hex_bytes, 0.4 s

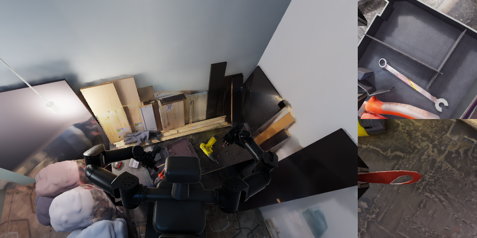R 410 1317 534, 0 100 0, 72 0 -69, 14. L -183 1321 336, 0 100 -1, 86 0 -51, 85. Camera 1393, 2 87 50, 100 -2 0

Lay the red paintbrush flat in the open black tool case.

5C96287F47FA8024FCFFF7B66D08107F37FA72C317
